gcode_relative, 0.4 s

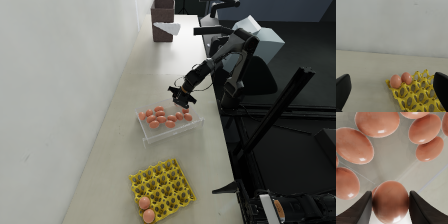R 303 -246 104, 28 -26 -92, 90 -26 35, 41. L 185 309 224, 99 8 -12, 9 -99 5, 98. Camera 330 399 736, 3 -66 -75, -100 -5 0

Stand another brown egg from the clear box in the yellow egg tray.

T1 G91 G1 X0.3 Y-0.4 Z-0.6 A-0.5 B0.3 C-0.2 S34.6
